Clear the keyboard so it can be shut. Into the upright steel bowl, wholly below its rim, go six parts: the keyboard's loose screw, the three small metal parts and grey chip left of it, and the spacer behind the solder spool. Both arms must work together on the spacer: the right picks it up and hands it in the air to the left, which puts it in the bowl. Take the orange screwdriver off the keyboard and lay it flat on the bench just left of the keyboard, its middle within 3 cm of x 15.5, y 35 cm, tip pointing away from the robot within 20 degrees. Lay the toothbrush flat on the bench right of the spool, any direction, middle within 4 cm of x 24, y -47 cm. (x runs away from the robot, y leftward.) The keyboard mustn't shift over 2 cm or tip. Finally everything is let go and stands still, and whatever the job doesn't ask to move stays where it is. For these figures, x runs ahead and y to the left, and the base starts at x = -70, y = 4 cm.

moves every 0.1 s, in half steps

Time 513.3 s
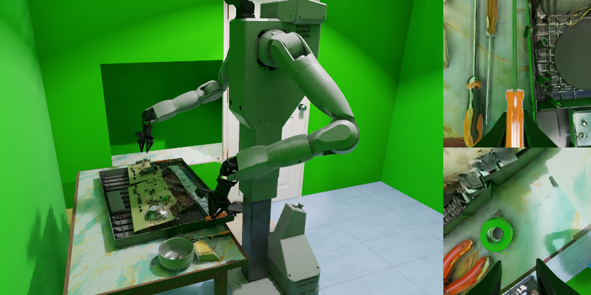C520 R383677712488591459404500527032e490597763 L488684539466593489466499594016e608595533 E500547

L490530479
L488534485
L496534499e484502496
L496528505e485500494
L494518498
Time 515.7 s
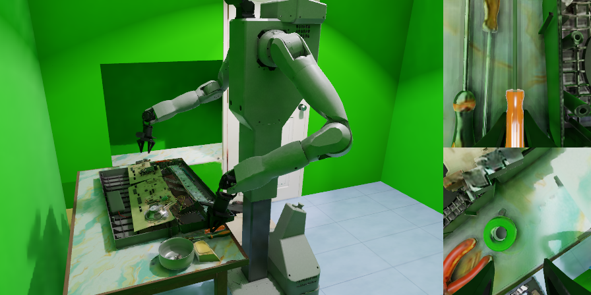C520 R384678712490591459403501525046e490597763 L487697536465593487465500594016e603598532 E500547

R500502494500480494540 L500496500500500500512
R493492489500474496522
R490488488500470496511 L502478501
R491492488498466493500 L502458501
R491494488499466491500 L506436502
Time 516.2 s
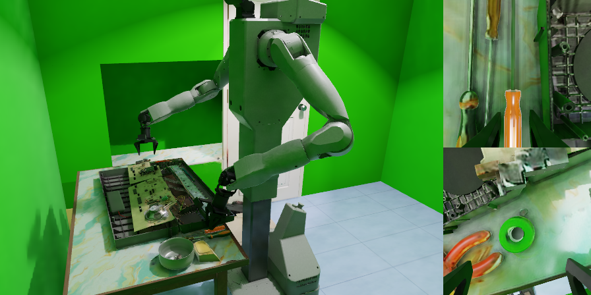C520 R387680710508591459400509500088e482596759 L486693536464592487465499594027e603596531 E500547

R490494488498470493500 L518430504
R489492483499480497500 L521454508e518462475
R494496483500478496500 L509454512501514503500e509454463
R499498485499470491500 L495442513502524507500
R500502487500466489500 L472428511500532513500
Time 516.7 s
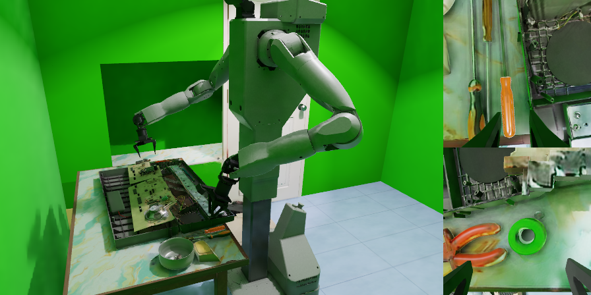C520 R389682709527589465406518472088e473595752 L487677540460591493475497597027e606586523 E500547

R492496480496466492500 L460430504496536516500
R492494480496466492500 L453438506498538516500
R494498483497466490500 L454444509498538516500
R495500483499466491500 L453444506498536516500
R496500482499466491500e455482454 L450444507498536516500
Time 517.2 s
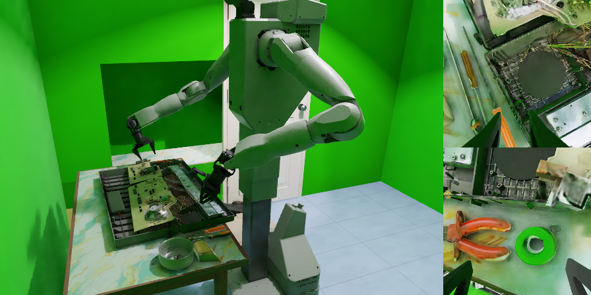C520 R390683708544586474419525447088e465595742 L477665542449586507505495600027e602577514 E500547

R495498483498472493500e460480464 L453446506498534516500
R490494488498480495500 L457452506497530514500
R488492491497486497500 L467462503498522512500
R497502490498494499500 L473470503498518510500
R505510491e495492502 L480476503499516508500
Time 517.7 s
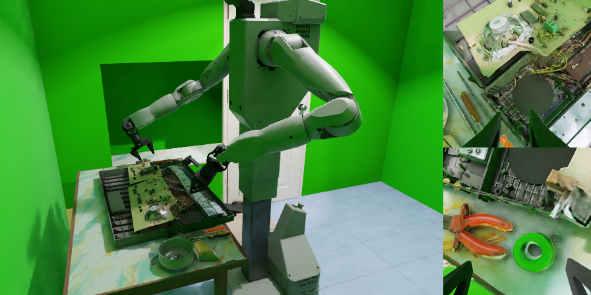C520 R390684706551584482431528433088e458593735 L468655545442579521531498595027e597572509 E500547

R510514489e497490508 L485482501499512504500
R507508494 L485482499499510504500
R497500497 L487484500499508504500
R492496497 L489488500499508504500
R495496496 L490488503500508504500
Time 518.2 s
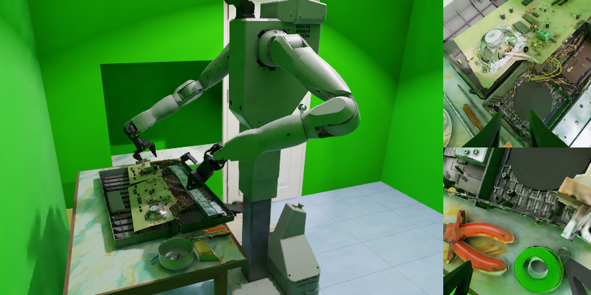C520 R393688705553583482432529433088e459593736 L465652546442577525539499592027e596571508 E500547

R495494496 L489488502500508504500
R495494496e489482507 L492490499499506504500
R495494496e489482507 L497494497
R489490500
R488490498
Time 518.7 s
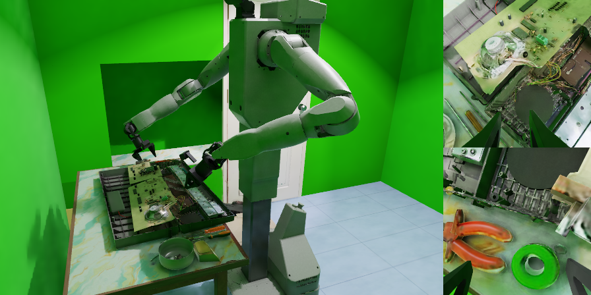C520 R392687705552584482431528433088e458591736 L464650546441576527542500591027e595571507 E500547

R501498496
R505502498
hold
hold
hold
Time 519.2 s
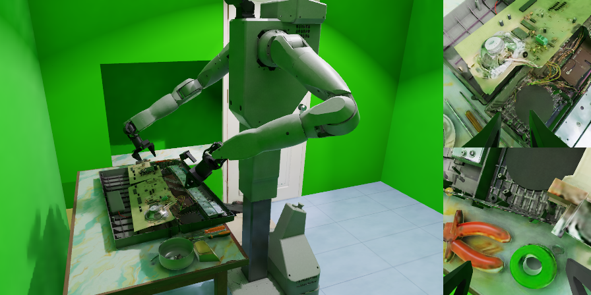C520 R392687705552584482431528433088e457591736 L464650546441576527542500591027e595571507 E500547

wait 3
R504504500
R510510497
R510512495
R512514496
R514514497
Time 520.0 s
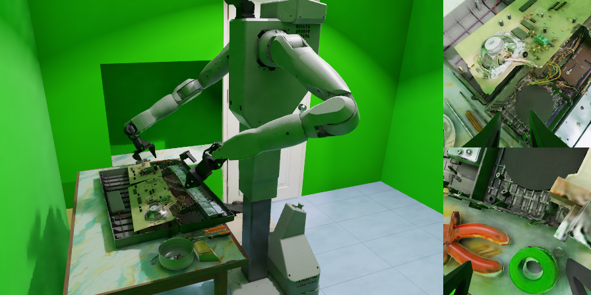C520 R393689705551584481430527433088e458591736 L464650546441576527542500591027e595571507 E500547

R512514496e497494501
R511512493e496492500
R501500496
R494492498
R492492497
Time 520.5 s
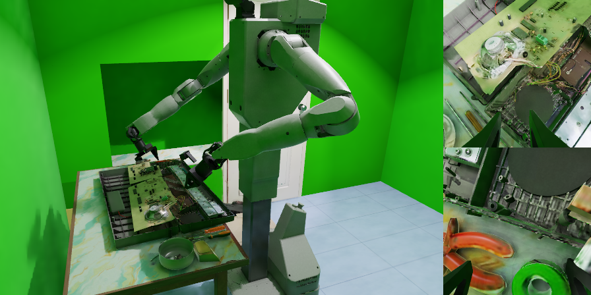C520 R396692704552583482431529433088e458591736 L464650546441576527542500591027e595571507 E500547

R496494499
R497496497
R497496497
R497496497
R497496497
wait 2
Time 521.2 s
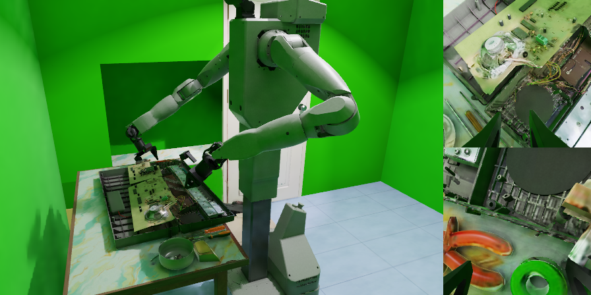C520 R395692704552583482431528433088e458591736 L464650546441576527542500591027e595571507 E500547

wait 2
R501504498502498501500
R499508497
R500512494
R501508492
R502504494
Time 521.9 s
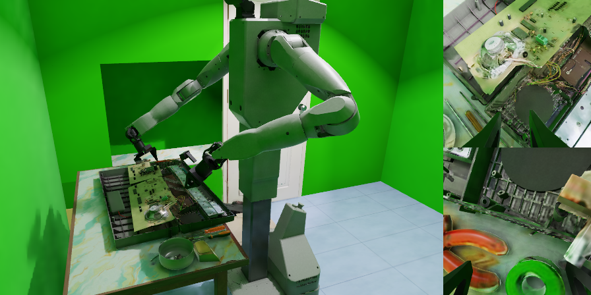C520 R395693704551584482431528433088e457592734 L464650546441576527542500591027e595570507 E500547

hold
hold
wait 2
R503502499
R503504497
R503502497
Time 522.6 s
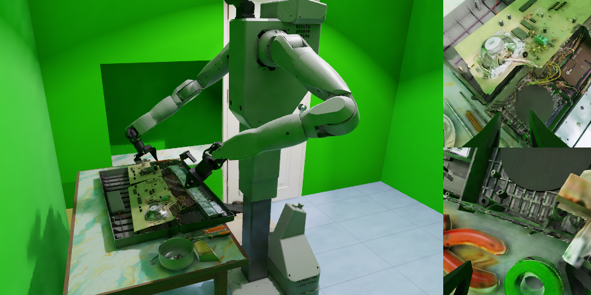C520 R394694704551584482431528433088e457592734 L464650546441576527542500591027e595570507 E500547

hold
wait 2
R489500494
R480500491
R478502490
R481500489
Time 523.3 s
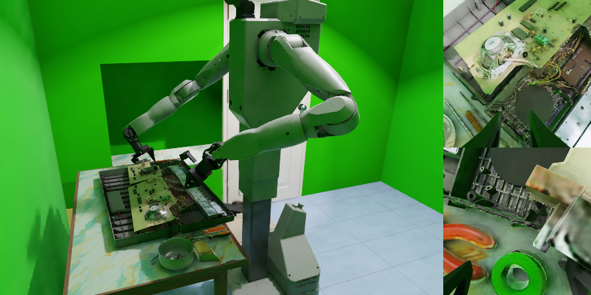C520 R391694702551584482431528433088e454592729 L464650546441576527542500591027e595570507 E500547

R486500491
R487498495
R487498495
R487498495
R491500497
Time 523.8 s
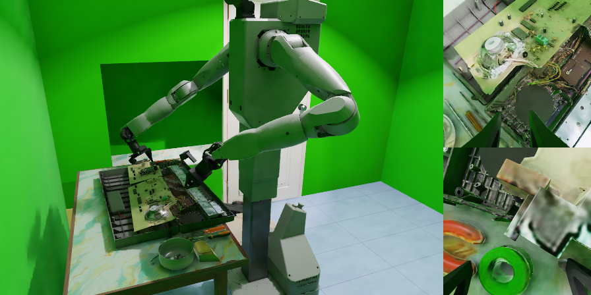C520 R387694701551584482431528433088e452591721 L464650546441576527542500591027e595570507 E500547

R497500497
hold
hold
R503500503
R503500503
R503500503
R503500503
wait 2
R497480501499506508500
R493460502496514516500
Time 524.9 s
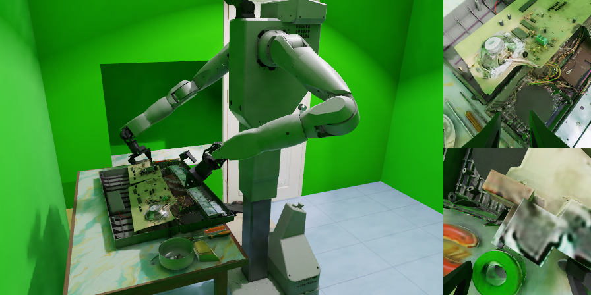C520 R387694699550585482430527434088e452591721 L464650546441576527542500591027e595570507 E500547

R496464511498510512500e525484599
R494472523500506506500e513484558
R491484518
R492490499
R493490489
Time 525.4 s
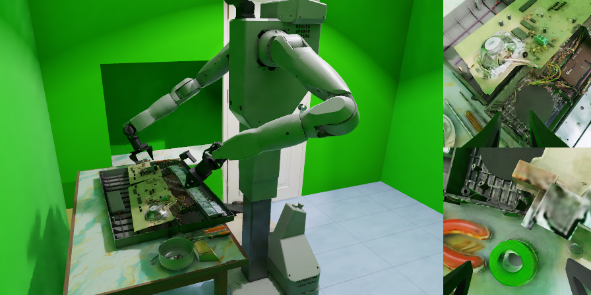C520 R388691703545587479426523437088e455590735 L464650546441576527542500591027e595570507 E500547

R493490489
R492488493
R493492495
R495492496
R497494497
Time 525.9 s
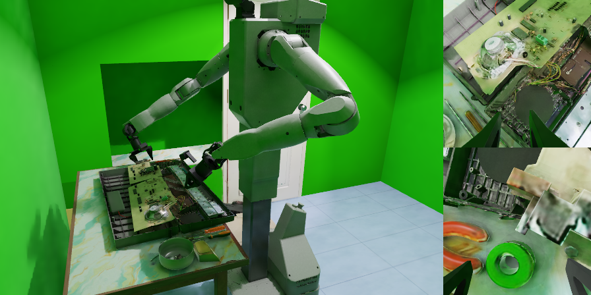C520 R387690702545587479426523437088e455590734 L464650546441576527542500591027e595570507 E500547

R498496499
hold
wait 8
R493488502497504501460
R488478504495510502460
R475478497491516501460
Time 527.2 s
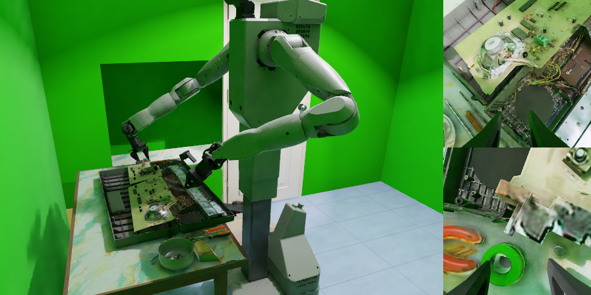C520 R385687699543586474423520439045e455589734 L464650546441576527542500591027e595570507 E500547

R465480502489522502477
R463496495487526502493
R468506482484526503500
R480510478489518500500
R493512478491512501500
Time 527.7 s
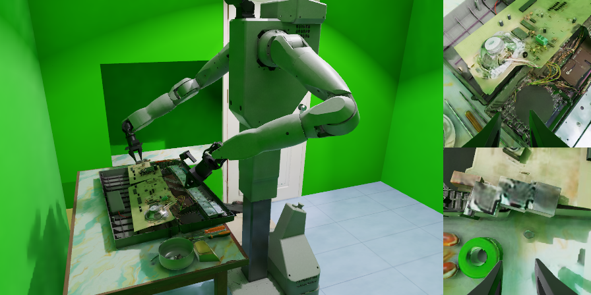C520 R377687698535584458412513454030e454589731 L464650546441576527542500591027e595570507 E500547

R497514480493510502500
R501514485493510502500
R503514492496510501500
R507516492496508499500
R511518493496506499500
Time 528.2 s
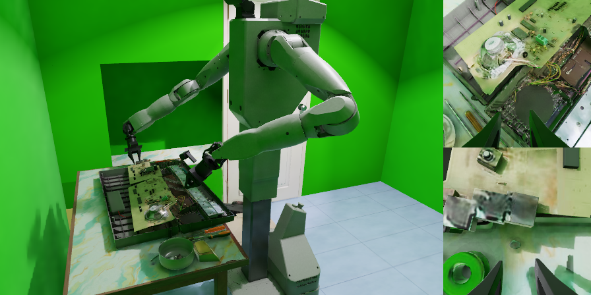C520 R376689695530582451409509460030e454591729 L464650546441576527542500591027e595570507 E500547

R510516491496506501500
R509512493
R509508499
R504502499
hold
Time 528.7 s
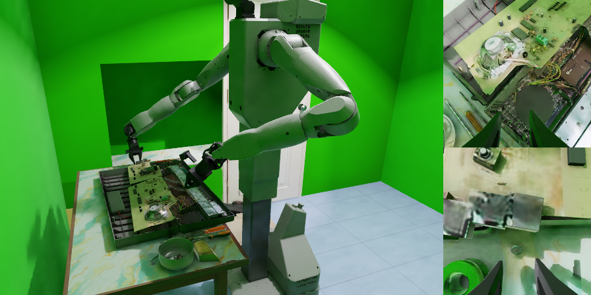C520 R377691694528581449408509463030e455592729 L464650546441576527542500591027e595570507 E500547

hold
R507506494
R509510488
R512512485499500497500
R514512484
R513512488
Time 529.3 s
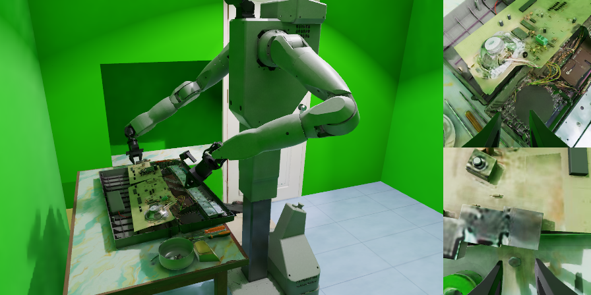C520 R378693691528581448407508463030e455593727 L464650546441576527542500591027e595570507 E500547

R512510491
R512512491
R508508495
R508504496
R504502499
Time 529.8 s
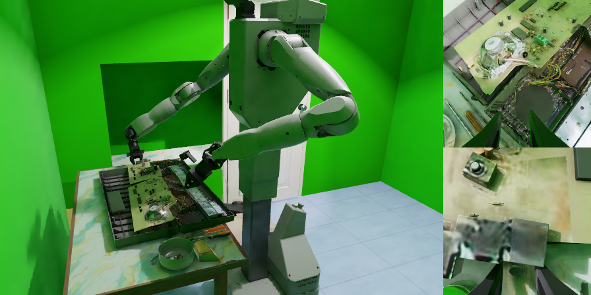C520 R379694690528580447407509463030e456594727 L464650546441576527542500591027e595570507 E500547

R504502501
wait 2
R502506501
R502512501
R503514499
R501508496
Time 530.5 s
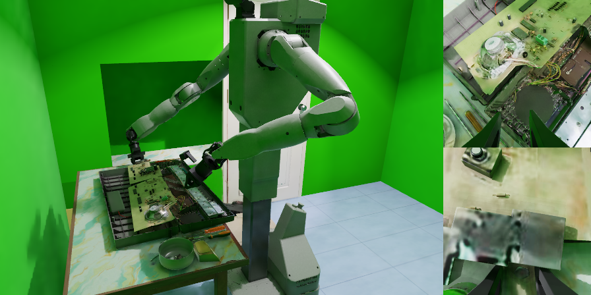C520 R380697690529580448407509464030e456594725 L464650546441576527542500591027e595570507 E500547

R500500500500500500500 B500500500
R500500500
hold
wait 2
R499498504
R498498506
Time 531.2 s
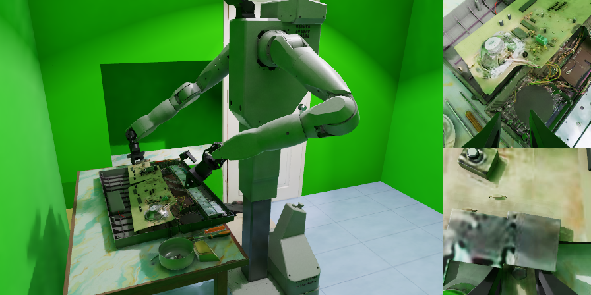C520 R380697690529580447407509464030e456594724 L464650546441576527542500591027e595570507 E500547

R498496506
R499496504
R499498504
hold
R500498504
hold
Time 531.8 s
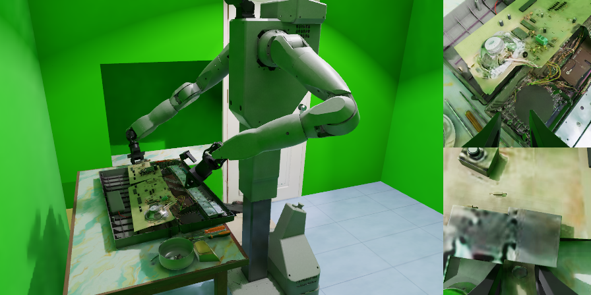C520 R380697690529580447407509464030e455594724 L464650546441576527542500591027e595570507 E500547

hold
hold
R500498500500498500480
R500498500500498500480
R499498502499500502490
R494500498
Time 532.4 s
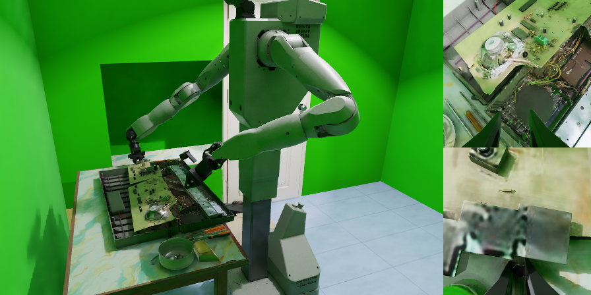C520 R380697691530580448408510463012e455594724 L464650546441576527542500591027e595570507 E500547

R494500498
R499498497
R499496497
hold
hold
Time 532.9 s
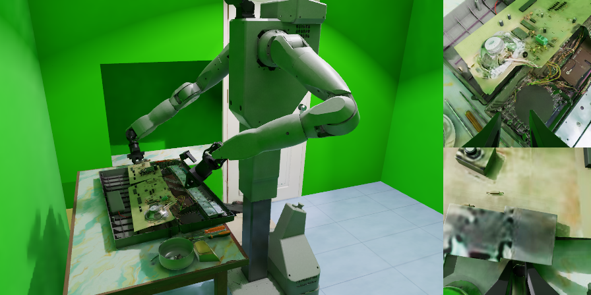C520 R379697690528580447407508464012e455594724 L464650546441576527542500591027e595571507 E500547

R504498501
R504498501
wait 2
R496480511501500496500 L488498515500500506495
R488464521500502496500 L479500528501500513495
R477444534499504491500 L470502542501500520500
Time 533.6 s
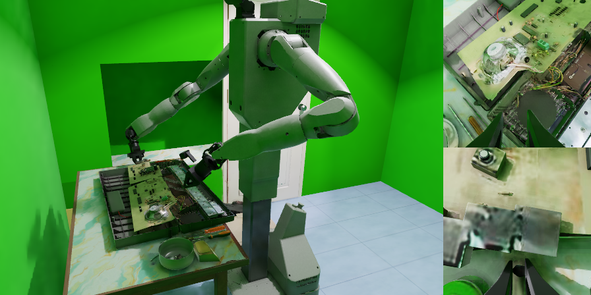C520 R380694692531579447408512463012e455593725 L461650548437573526542504591023e595572508 E500547

R473434545499506487500 L465504555504500525500
R469434538498508489500 L470504553502500522500
R470428519497510486500 L469504555502500522500
R481424512497510480500 L463504555504498525500
R482424508498510478500 L460502556504498525500
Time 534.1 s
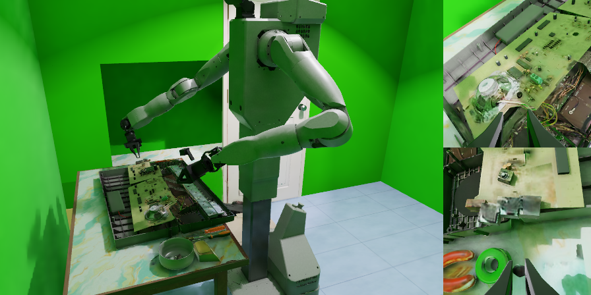C520 R377680699540573445409525468012e451588726 L453650558424559527541512590023e594582514 E500547

R491434478497510480500 L463504561504500525500
R502442454497510480500 L461502560503500527500e493562555
R512450438495508479500 L458502555503498527500e490562556
R526472441497506480500 L462502556506498525500
R528484436498506482500 L466504558504500525500
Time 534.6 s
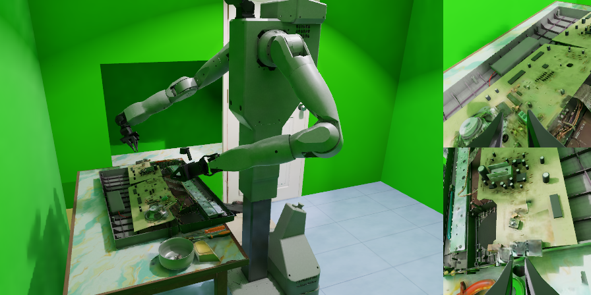C520 R378666688548563439413542476012e450587728 L444652573412538528538520590023e591597527 E500547

R530486430497504484500 L462502552502498524500
R520488450497502490500e505498510 L470498536503498516500
R519488447497504490500e502496507 L469496538504498518500
R521486444500506487500 L466496541502500522500
R517478436499506487500 L462502546502498524500
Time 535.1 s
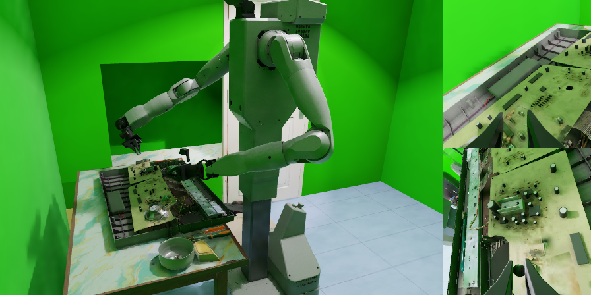C520 R385665675553556436417552478012e453589729 L438653581407524528533526591023e587605535 E500547

R513484452497504490500 L470498540503500516500
R517486449497504490500 L474496537503500514500
R523488436499504487500 L470494529500500517500e480528542
R529488426497504484500e501502492 L467500526500498517500e476530547
R521490442497502490500e497496497 L475500521502496511500
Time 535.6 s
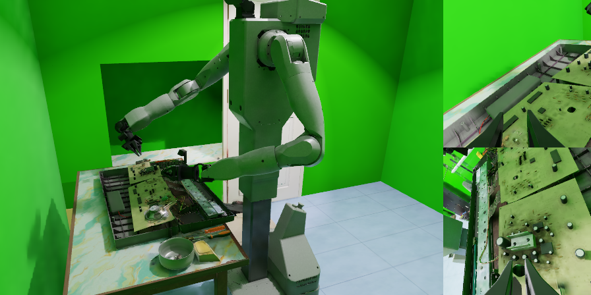C520 R389662662555549432423560481012e453591728 L432654588404510528529531591023e582612544 E500547

R517486449499502491500 L476496525504500506500
R513478441498506489500 L470496519
R520476428497506486500 L461496513
R519486443497504490500 L469494510
R524490441497502490500 L472492511
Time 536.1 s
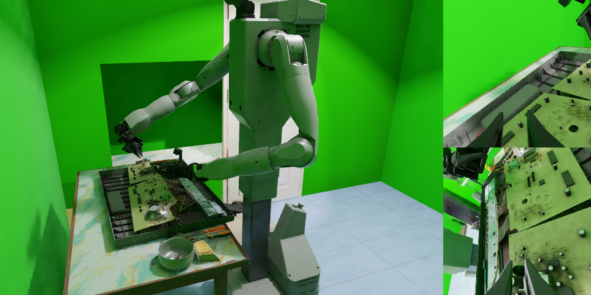C520 R394658647558542430429568482012e454592725 L425653593404506528528530591023e576616549 E500547

R525490437499504487500e499502487 L475498510
R526486429497506484500e497502484 L472502511
R519488449499502491500 L479498511
R514480443496504492500 L487494506
R517480436498506489500 L497496503
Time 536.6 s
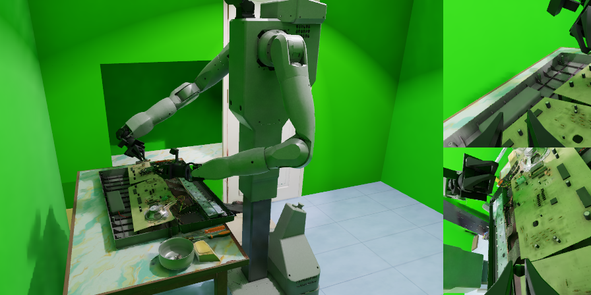C520 R399657633558535427436575485012e455594721 L421653594404506528528530591023e573617550 E500547

R525480426497506484500
R524488445498502489500
R527490444497502490500
R525488439499504487500
R526486429497506484500e501506473
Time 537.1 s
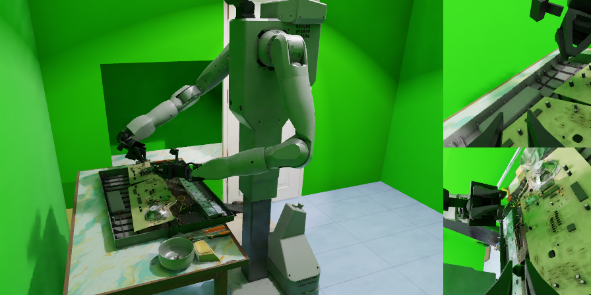C520 R404654619559527423444582486012e456597716 L421653594404506528528530591023e573617551 E500547

R521488444497504490500e499500480
R523488444499502491500
R519482441498504489500
R519480437497504486500
R517486453497502490500
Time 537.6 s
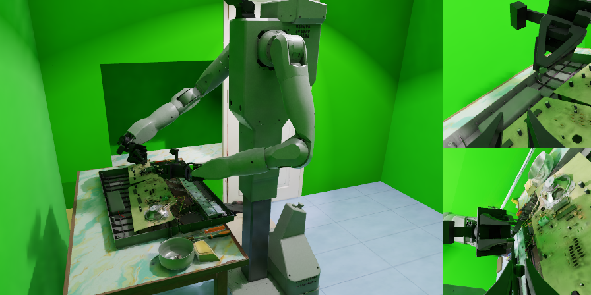C520 R409650606559519421452587486012e457599710 L421653594404506528528529591023e573617551 E500547

R521496461
R518500468500502496500
R515498471
R512496474e498496495
R509494480e492492497
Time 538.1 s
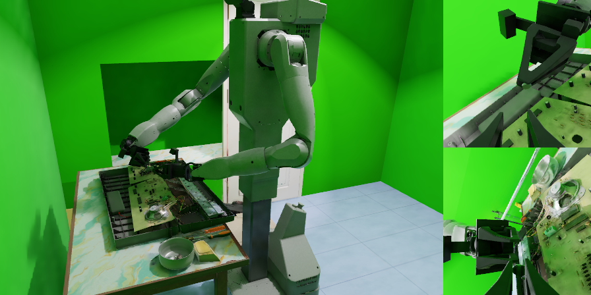C520 R414652599558517420456589486012e458601707 L421653594404506528528529591023e573617551 E500547

R507496488
R500494487
R504492484
R506494485
R509494482
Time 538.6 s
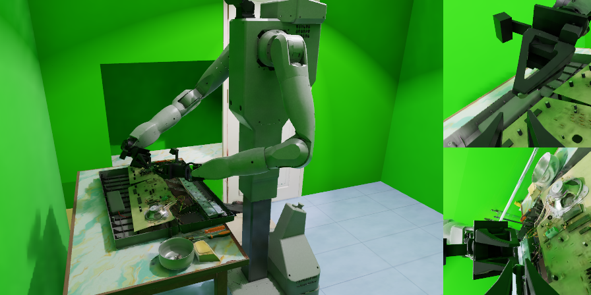C520 R415652597558518421455588487012e458601707 L421653594404506528528529591023e573617551 E500547

R508496484
R504494489
R502494494e493492502
R500496496e493490502
hold
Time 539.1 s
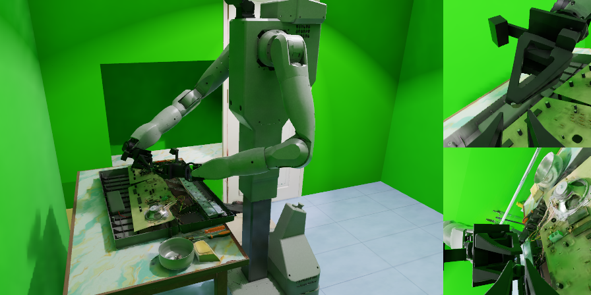C520 R417652595559516421456589486012e458601706 L421653594404506528528529591023e573617551 E500547

R494494500
R492492499
R494494500
R497496501
hold
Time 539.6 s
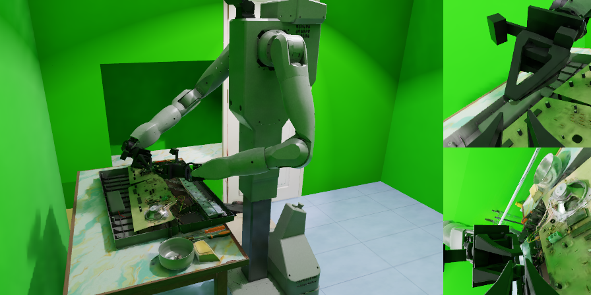C520 R417652595558517421455588486012e458600706 L421653594404506528528529591023e573617551 E500547

hold
hold
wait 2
L490498503
L483498505
L481496506
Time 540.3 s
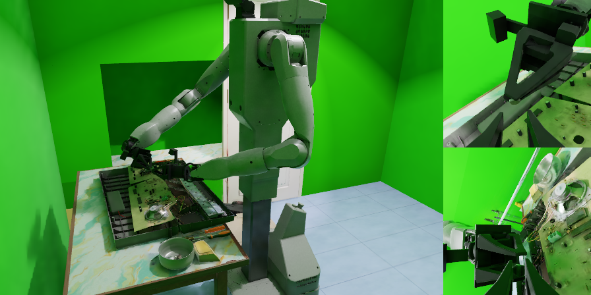C520 R417652595558517421455588486012e458600706 L419654595404506527528529591023e572617551 E500547

L483492506
L483494505
L485498505
L487498506
L492496504
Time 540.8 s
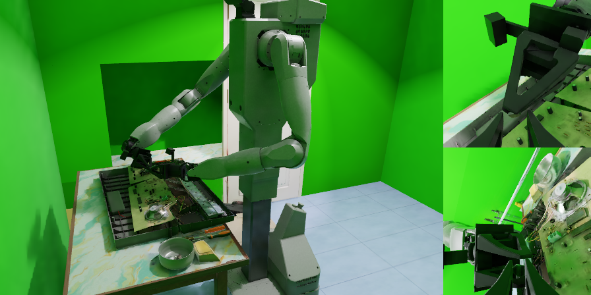C520 R417652595558517421455588486012e458600706 L416654596404506527528529591023e569618553 E500547

L497496501
hold
hold
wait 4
L500498500500500500485
L500496500500500500485
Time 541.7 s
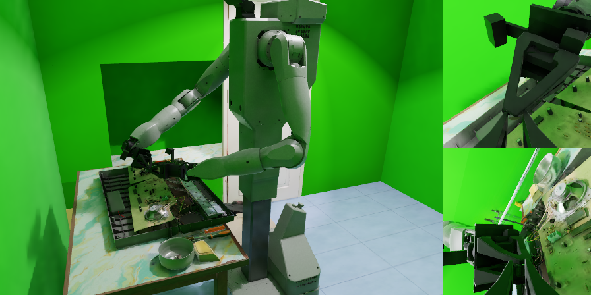C520 R416652595558517421455588486012e458600706 L416654596404506527528529591012e569618553 E500547

L500498500500500500493
hold
hold
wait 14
R498498499501500498513
R500498500501500498513
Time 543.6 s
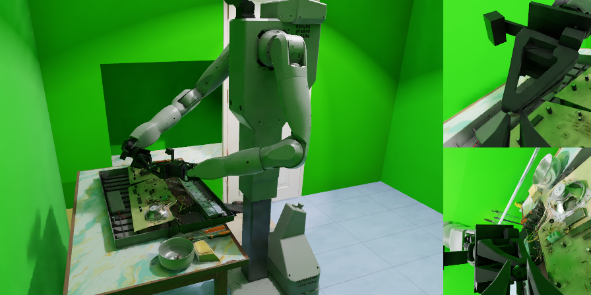C520 R416652595558517420455588486016e458600706 L416654596404507528528529591009e569618553 E500547

R500498500501500498509
L499496497
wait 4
R490496516 L515498488499500497500
R479492533 L530498477498500495500
R487500546503498510500 L534502455494502487500
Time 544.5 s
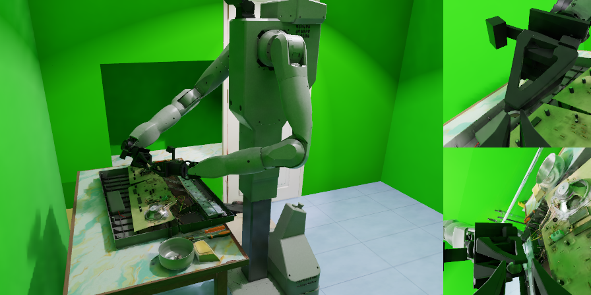C520 R415651597559516421456589485024e457600707 L418652596405508529530529591009e570617551 E500547

R497510554504494518500 L537518428489502479500
R505512551504494518500 L527514427488502481500
R516512544504492518500 L526508429490502481500
R524512545505490521500 L527508433490504479500
R533518548505488521500 L529508427489504477500
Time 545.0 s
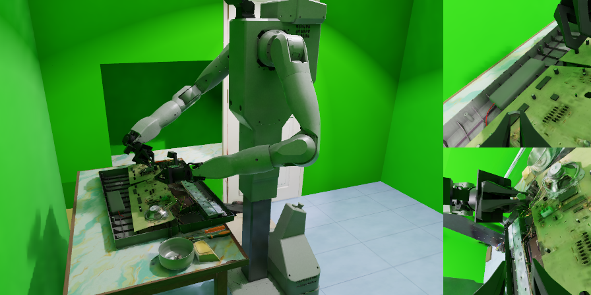C520 R418653608561529426443580484024e457597718 L426657580409528530538530587009e576610539 E500547

R520514537503494514500 L519504449492502486500e517476472
R515516540503494514500 L518502440490500486500e514476473
R523516542504492518500 L523508438490502481500
R531516548504488523500 L535516440492506476500
R519512537503494514500 L522508446493502485500
